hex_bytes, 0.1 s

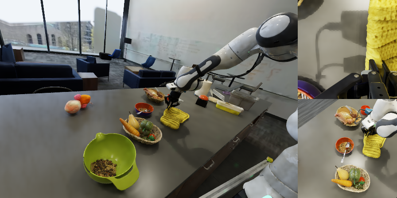R 248 416 801, -12 99 6, 89 13 -43, 9. Camera 476, 9 42 90, 98 -21 0

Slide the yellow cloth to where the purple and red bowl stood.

80D7F480D7F97FB802FF1
